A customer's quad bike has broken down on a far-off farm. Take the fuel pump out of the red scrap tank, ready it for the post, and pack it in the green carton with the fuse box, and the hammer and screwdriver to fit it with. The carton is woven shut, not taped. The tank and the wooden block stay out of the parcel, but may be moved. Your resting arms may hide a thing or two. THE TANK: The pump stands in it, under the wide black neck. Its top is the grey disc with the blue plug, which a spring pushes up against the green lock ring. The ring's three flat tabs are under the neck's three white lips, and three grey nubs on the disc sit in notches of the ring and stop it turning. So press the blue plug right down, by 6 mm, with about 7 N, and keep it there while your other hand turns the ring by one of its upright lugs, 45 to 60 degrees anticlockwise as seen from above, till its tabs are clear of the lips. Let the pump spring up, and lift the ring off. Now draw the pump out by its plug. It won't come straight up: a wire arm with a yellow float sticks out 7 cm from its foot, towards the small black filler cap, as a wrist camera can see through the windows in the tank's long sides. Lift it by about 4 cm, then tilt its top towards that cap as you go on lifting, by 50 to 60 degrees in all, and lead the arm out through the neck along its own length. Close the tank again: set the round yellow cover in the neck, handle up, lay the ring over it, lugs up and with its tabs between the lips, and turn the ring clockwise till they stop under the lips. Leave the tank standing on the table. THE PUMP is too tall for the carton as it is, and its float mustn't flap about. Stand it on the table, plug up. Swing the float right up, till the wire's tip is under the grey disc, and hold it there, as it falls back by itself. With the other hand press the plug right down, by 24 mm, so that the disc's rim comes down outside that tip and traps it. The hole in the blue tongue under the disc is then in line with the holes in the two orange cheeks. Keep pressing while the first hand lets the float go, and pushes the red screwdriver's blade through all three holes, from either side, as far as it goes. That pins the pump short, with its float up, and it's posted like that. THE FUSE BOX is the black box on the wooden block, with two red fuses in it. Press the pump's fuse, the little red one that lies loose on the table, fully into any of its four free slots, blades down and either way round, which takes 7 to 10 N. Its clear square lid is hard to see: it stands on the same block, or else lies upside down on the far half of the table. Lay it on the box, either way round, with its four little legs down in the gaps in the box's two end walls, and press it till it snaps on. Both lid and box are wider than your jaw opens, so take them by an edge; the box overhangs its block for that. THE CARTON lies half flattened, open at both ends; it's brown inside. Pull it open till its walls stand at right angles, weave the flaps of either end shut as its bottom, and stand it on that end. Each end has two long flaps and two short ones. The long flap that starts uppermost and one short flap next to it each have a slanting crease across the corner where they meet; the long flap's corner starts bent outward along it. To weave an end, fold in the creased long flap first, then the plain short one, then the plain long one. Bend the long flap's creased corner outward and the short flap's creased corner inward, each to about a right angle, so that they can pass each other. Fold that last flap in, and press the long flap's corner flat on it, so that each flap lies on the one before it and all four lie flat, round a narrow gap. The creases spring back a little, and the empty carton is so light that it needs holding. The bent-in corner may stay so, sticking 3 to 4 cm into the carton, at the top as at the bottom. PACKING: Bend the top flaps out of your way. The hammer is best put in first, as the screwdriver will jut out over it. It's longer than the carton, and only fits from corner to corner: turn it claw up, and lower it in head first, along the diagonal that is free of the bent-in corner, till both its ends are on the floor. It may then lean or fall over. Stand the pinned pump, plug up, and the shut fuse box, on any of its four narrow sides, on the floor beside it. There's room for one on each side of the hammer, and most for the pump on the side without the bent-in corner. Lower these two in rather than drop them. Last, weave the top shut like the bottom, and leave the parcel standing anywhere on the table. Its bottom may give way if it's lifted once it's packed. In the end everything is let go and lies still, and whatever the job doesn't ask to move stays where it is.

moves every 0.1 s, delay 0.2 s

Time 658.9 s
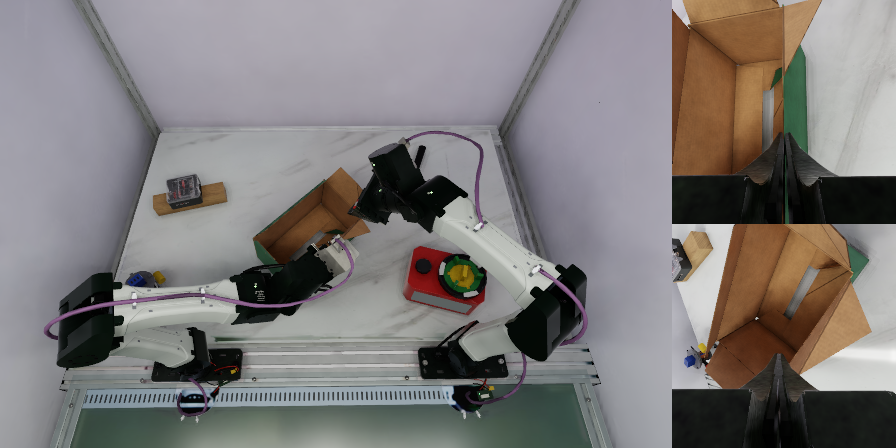C559 R509683368461573557577559477000 L494699348548541577565543437002

L503496499
L502496501501497501498
L502495502501497501498
L502496502501498502498
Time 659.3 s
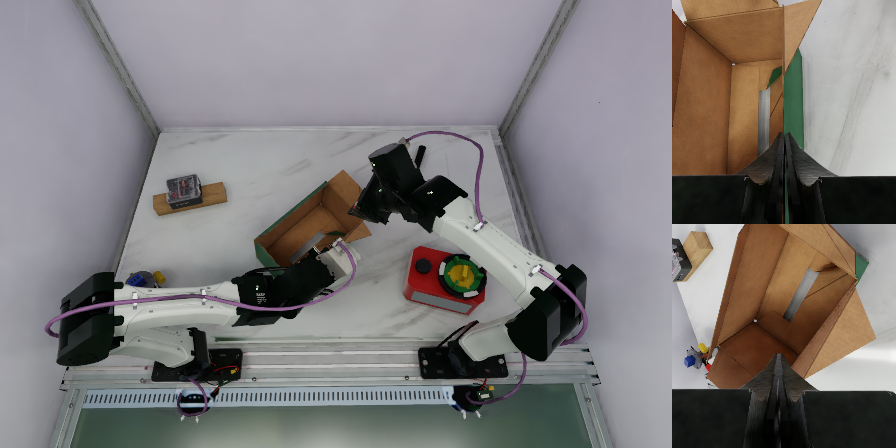C559 R509683368461573557577559477000 L495699346549541577565542437002

L502495502502498502498
L502496502502498502498
L502495502502498502498
L502496502502498502498
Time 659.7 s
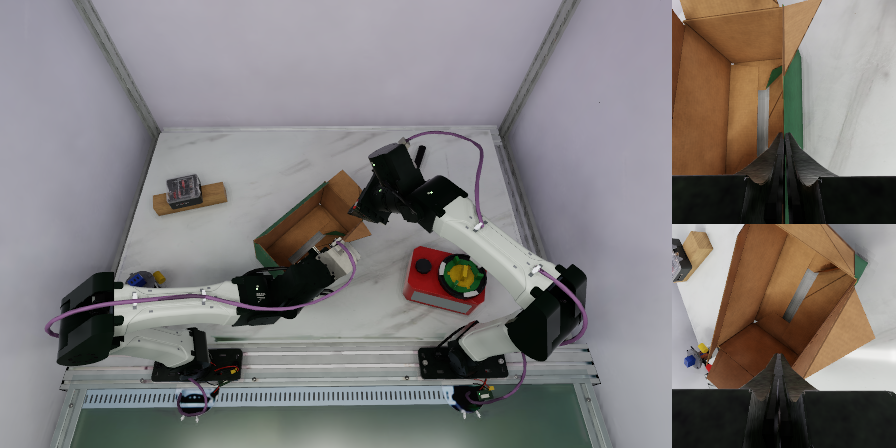C559 R509683368461573557577559477000 L494699346548541577565542437002

L502495502502498502498
L502495502502498502498
L502495502502498502498
L502496502502498502498
L502495502502498502498
L502496502502499502498
L501496502502499502497
L501496502502499502498
L501496502502499502497
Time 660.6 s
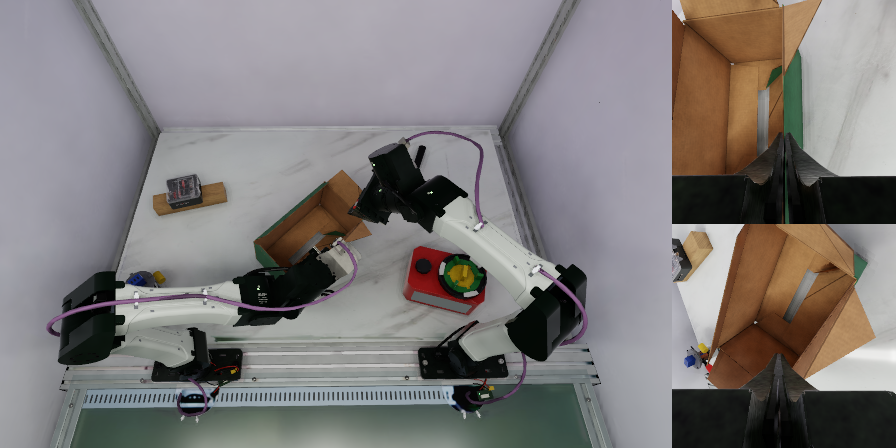C559 R509683368461573557577559477000 L495699346547542578566542437002

L501495502502499502497
L501495502502499502497
L501496502502499502498
L501496502502499502497
L501496502502499502497
L501496502502499502497
L501496502502499502498
L501496502502499502497
L501496503502500502497
L500496502
L500496502
L500496502
L500495502
